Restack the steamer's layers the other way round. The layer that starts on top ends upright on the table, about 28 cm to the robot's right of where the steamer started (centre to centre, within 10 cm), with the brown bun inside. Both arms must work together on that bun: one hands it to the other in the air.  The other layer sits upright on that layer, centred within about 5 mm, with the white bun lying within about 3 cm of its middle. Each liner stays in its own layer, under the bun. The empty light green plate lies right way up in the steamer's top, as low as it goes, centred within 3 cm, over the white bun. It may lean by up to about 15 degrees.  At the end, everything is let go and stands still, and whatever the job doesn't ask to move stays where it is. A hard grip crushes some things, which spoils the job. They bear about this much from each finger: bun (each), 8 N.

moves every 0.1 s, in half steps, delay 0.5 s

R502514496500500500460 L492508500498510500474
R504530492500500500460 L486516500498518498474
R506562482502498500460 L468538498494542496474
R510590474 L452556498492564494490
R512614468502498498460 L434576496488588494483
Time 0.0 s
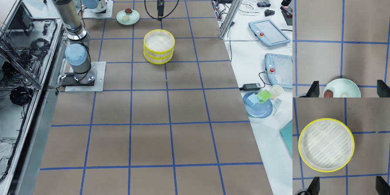C561 R516667470499600497499497400088 L515668582504600500507500400088

R514628462504498498467 L420590496486604492500
R514636460504498498482 L412600494486616492500
R516642460504498498482 L406606494484622490500
R514644458504498500487 L404610494484624490500
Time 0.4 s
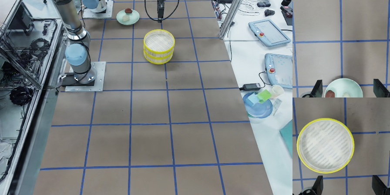C561 R517672469498600497500497400063 L513671582504600499496499400064

R514644458 L402610494484626490500
R514634462 L402610494484626490500
R512624464502498500500 L400610494484626490500
R510598472 L400612494482626490500
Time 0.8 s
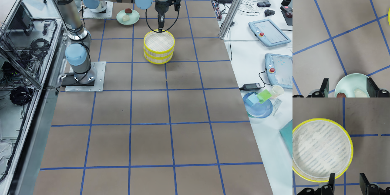C561 R518685465499600498500498400039 L505680582505600492459495409062

R508576478 L400612494482626490500
R504550486 L400612494482628490500
R502530492 L400612494482628490500
R502516496 L400610496482628490500
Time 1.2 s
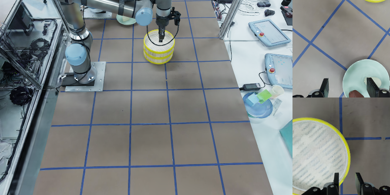C561 R520704460499600499501499400030 L492695581501598483415492448062

R500508498 L400610496482628490500
R500504500 L404606496484622490500
L408602496484618492500
L420590498486602492500
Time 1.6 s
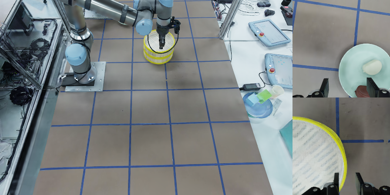C561 R521712457500600500502500400030 L481707581495597477401493492062

L430580498488590494500
L446560498492568496500
L458546498494552496500
L474530500496532498500
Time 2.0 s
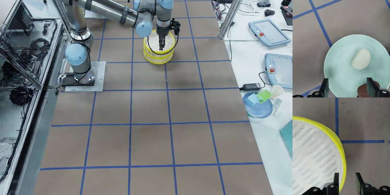C561 R521714457500600500502500400030 L468722580485596476413499550062

L484518500498520498500
L492510500498510500500
L496504500
hold
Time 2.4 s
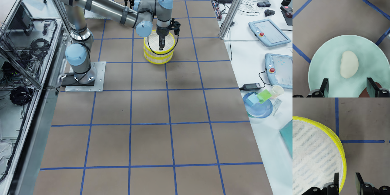C561 R521714457500600500502500400030 L460731580479595478436504577062

hold
hold
R500514500 L496512498
R500530500 L494524494
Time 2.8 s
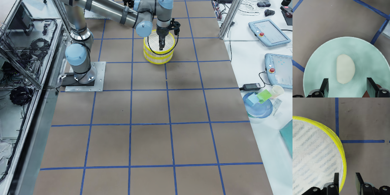C561 R521714457499600500502500400030 L458733580478595478442505581062

R498556500 L488552488
R496578500 L484576482498502500500
R496576500 L480588478
R496568500 L480590478
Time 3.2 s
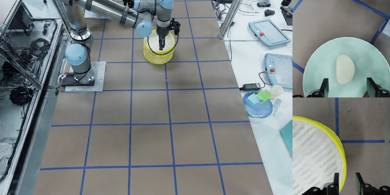C561 R521714457499600500502500400030 L458733580477595478443505582062

R496548498 L482576480
R498532498 L486560484
R498518498 L490538490
R498510498 L494522494
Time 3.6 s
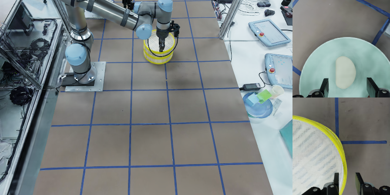C561 R521720457500600500502500400030 L456740579477595478443505582062

R498506498 L498512496
R498506498 L500506498
R500504500
hold
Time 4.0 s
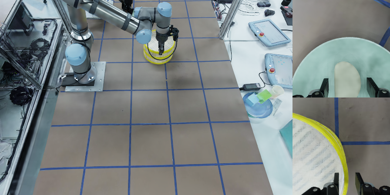C561 R521725457500600500502500400030 L454749577477595478444505582062

hold
hold
hold
hold
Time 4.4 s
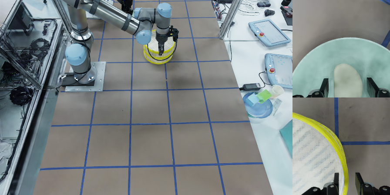C561 R521726457500600500502500400030 L454750576477595478444505582062

R500498500500500498470 L500498500500500500475
R500498500500500498470 L500498500500500500475
R500498500500500498470 L500498500500500500475
hold
R500496500500500500479 L500498500500500500483
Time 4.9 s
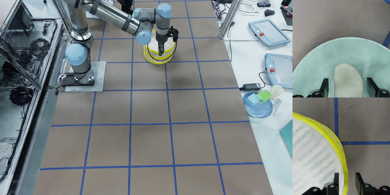C561 R521726457499600500502500400030 L454750576477595478443506582062

R500498500500500500493
R500482500500500500493 L500482500
R500466498500500500493 L500466500
R502454472 L504424496
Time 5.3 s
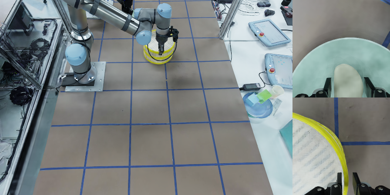C561 R521726457500600500502500400014 L454750576477595478443505582046

R502450444 L506388494
R504462392 L526366464502502498500
R505476350 L546354436504502498500
R507490316 L572384394
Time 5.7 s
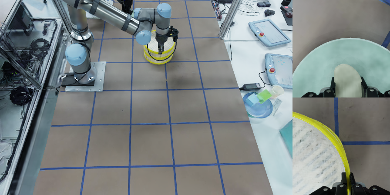C561 R521725457500600500502500400008 L454749576477595478443505582037

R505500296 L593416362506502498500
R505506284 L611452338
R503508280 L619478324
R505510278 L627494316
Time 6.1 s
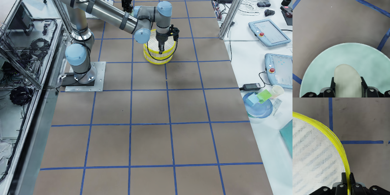C561 R521720449500600500502500400008 L456736574477595478444505582037

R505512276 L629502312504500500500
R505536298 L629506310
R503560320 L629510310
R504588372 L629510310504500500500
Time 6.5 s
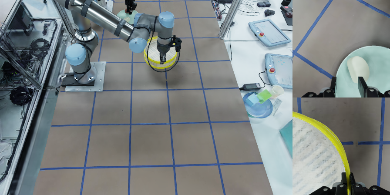C561 R522719424500600500502500400008 L468726558478595480444504583037

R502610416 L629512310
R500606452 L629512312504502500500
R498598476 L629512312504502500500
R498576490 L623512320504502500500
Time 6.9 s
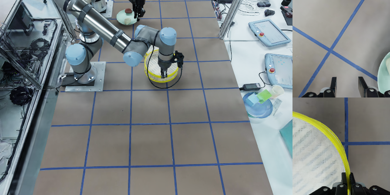C561 R523722399500600500502500400008 L483725535478596482444503583037

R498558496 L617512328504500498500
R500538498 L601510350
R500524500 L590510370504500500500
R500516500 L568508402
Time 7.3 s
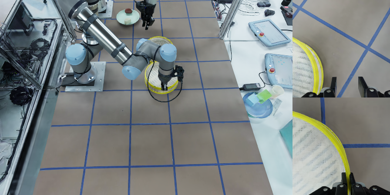C561 R523732389500600499502499400008 L498726516478596483445502583037

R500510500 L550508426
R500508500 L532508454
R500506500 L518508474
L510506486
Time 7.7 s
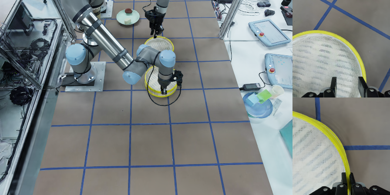C561 R523739388500600499502499400008 L513726493479596484445501583037

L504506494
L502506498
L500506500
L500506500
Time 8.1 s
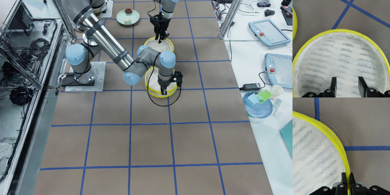C561 R523740388500600500502500400008 L519727485478596485445500583037

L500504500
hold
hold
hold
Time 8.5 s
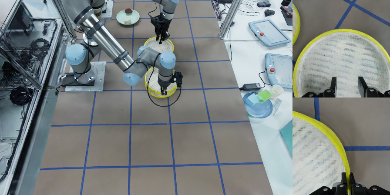C561 R523741388500600500502500400008 L520727484478596485445500583037

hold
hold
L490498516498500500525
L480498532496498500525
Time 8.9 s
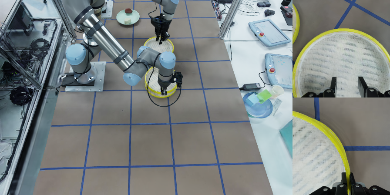C561 R523741388500600500502500400008 L520728484478596486445500583037

L456498572490496502525
L434494606482494502525
L411494642476492504517
L393492668472492504500
L381492686470490504500
L375494694468490504500
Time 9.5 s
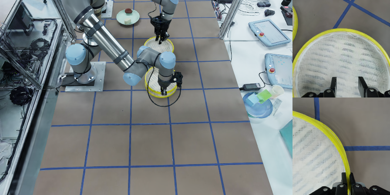C561 R523741388500600500502500400008 L518728486478596485445500583045

L371494698468490506500
L369496700468490506500
L369496700468488506500
L369496700468488506500
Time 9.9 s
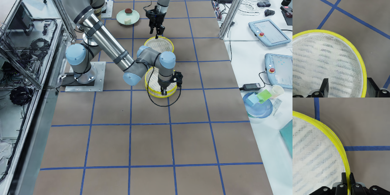C561 R523741388500600500502500400008 L508727504477594475442507581062

L369500700466488506500
L369506698466488506500
L373522688466488506500
L379536680468488504500
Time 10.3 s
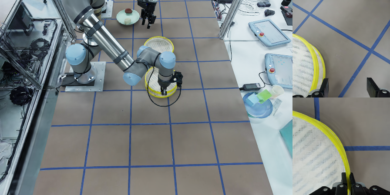C561 R523741388500600500502500400008 L495727525475590463439515578062

L395548652472490504500
L410554630474492504500
L430548596480494502500
L448540570486496502500
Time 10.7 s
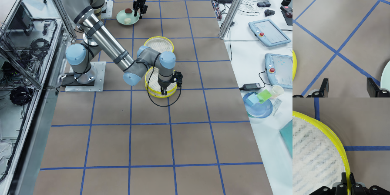C561 R523741388500600500502500400008 L477727553475582449434524571062

L466526542490496502500
L480516524
L490510512
L494506506
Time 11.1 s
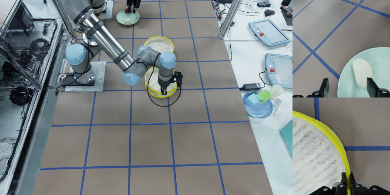C561 R523741388500600500502500400008 L465733572476575439431531565062

L496502502
hold
hold
hold
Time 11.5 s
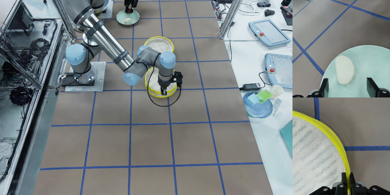C561 R523741388500600500502500400008 L462736577476573436430533563062

hold
hold
hold
L500506492508496502500
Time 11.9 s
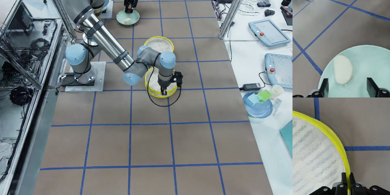C561 R523741388500600500502500400008 L461736577476572435429533563062

L498510486514490506500
L494526470528478514500
L490538456538468520500
L484556444532472518500
L482568438524478514500
L482564446514488508500
L484556454508494504500
L488538470
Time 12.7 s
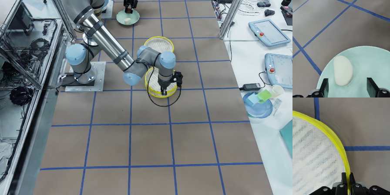C561 R523741388500600500502500400008 L461738575477576440425525561062

L492524480
L496514490
L498508494
L500504496
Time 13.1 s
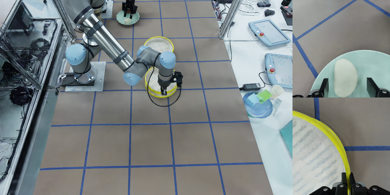C561 R523741388500600500502500400008 L459745568477581445419515556062

hold
hold
hold
hold
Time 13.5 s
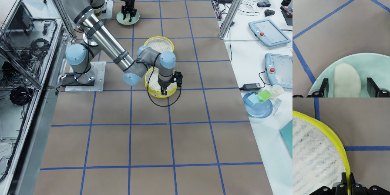C561 R523741388500600500502500400008 L458748566477581446419515556062

hold
L500500500500500500474
L500500500500500500474
L500500500500500500474
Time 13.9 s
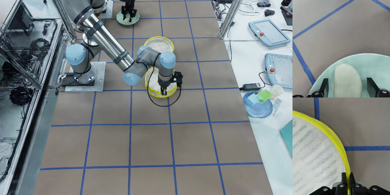C561 R523741388500600500502500400008 L458748566477581446418515556062

hold
L500500500500500500483
hold
hold
hold
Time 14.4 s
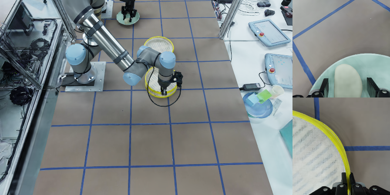C561 R523741388500600500502500400008 L458748566477581446418514556053

L500484502
L500466502502500500500
L504422496506500498500
L508384492510502496500
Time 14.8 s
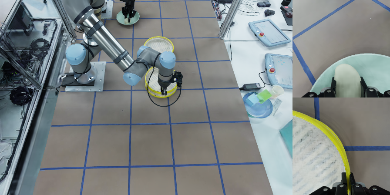C561 R523741388500600500502500400008 L458748565477581446418514556036

L532366460516504496500
L556360428520504494500
L584392388522504494500
L605424356522504494500
L621458334520504494500
L631480320520504494500
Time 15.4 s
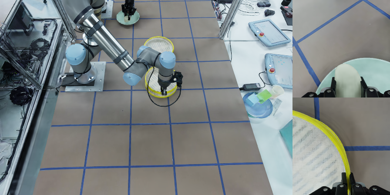C561 R523741388500600500502500400008 L458739565478583448419514557036

L635494313518504494500
L637502311518504494500
L637506309518504494500
L637508309518504494500
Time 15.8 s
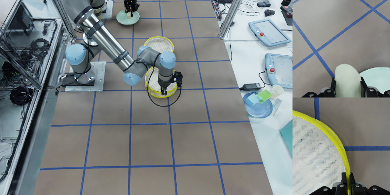C561 R523741388500600500502500400007 L469727552479588457420510559036

L637508309520504494500
L637508309520504494500
L631508318518504494500
L625508326518504496500
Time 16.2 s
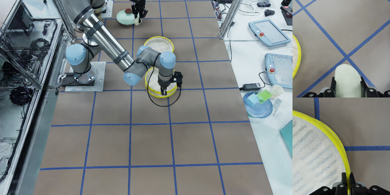C561 R523741388500600500502500400007 L485726530480591464421507561036

L609508348516502496500
L596508368514502496500
L572506400510502498500
L554504426508502498500
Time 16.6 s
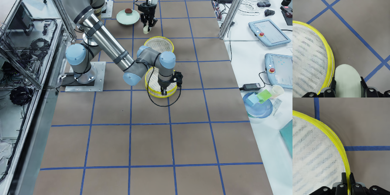C561 R523741388500600500502500400007 L500726510481594471422504563036

L534504452
L520502472
L510502486
L506502494
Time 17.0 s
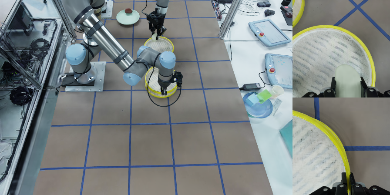C561 R523741388500600500502500400007 L514727491483596477423501564036

L502502498
hold
hold
hold
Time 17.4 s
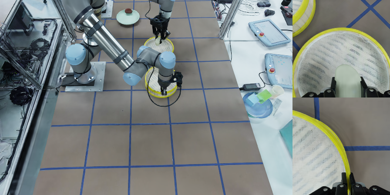C561 R523741388500600500502500400007 L519727484483597480424500565036

R500500500500500500523 L506510504
R500498500500500500523 L512520508
R500498500500500500523 L512550506
R500498500500500500523 L512576504
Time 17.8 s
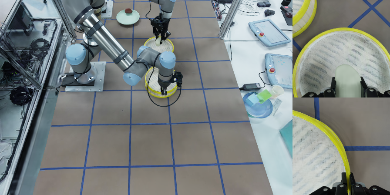C561 R523741388500600500502500400007 L520728483483597480424500565036

R500486500500500500518 L504588498
R500474500 L496592492
R500444500 L494578492
R502418498 L492562492
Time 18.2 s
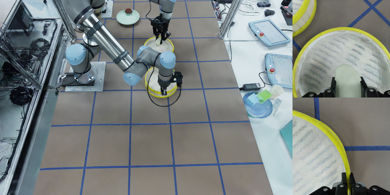C561 R523741388500600500502500400012 L521729484483597480424500565036

R502406498 L494542494
R502404498 L496526496
R500418498 L496514498
R500434500 L498506498
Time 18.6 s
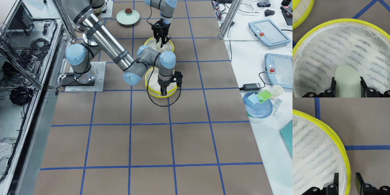C561 R523739388500600500502500400030 L521739483483597480424500565036

R500456500 L498504500
R500472500
R502484498
R502490498
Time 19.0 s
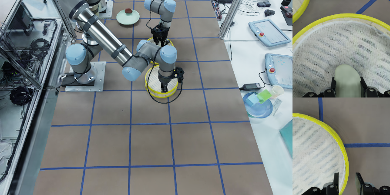C561 R523729388500600500502500400030 L521744483483597480424500565036

R502494498
hold
hold
hold
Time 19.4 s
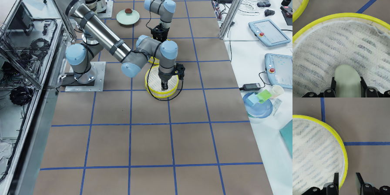C561 R523724388500600500502500400030 L520744483483597480424500565036

hold
hold
hold
hold
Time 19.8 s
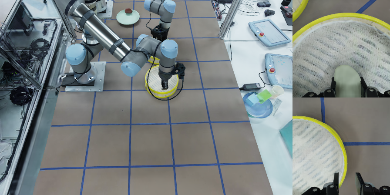C561 R523723388500600500502500400030 L520745483483597480424500565036

hold
R498504502
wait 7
L500498500500500500519
L500498500500500500519
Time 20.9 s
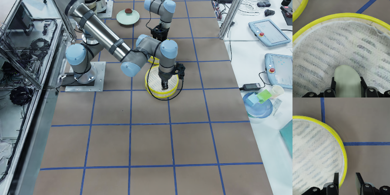C561 R523723388500600500502500400030 L520745483483597480424500565036

L500498500500500500519
L500498500500500500519
L500482500500500500511
L500464500
L498422504
L496386508
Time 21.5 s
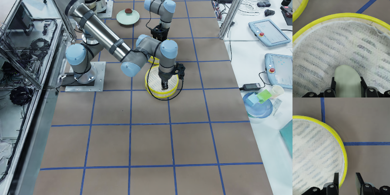C561 R523723388500600500502500400030 L520744483483597480424500565040

L476378546506510502500
L456382584512520506500
L432416630518530508500
L415450666524538512500
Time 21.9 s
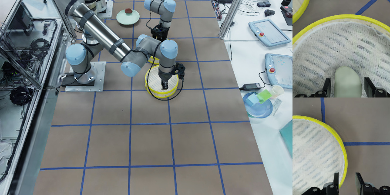C561 R523723388500600500502500400030 L520742483483597480424500565055

L401478688526542514500
L395496702528546514500
L391504708528548514500
L389508710530548514500
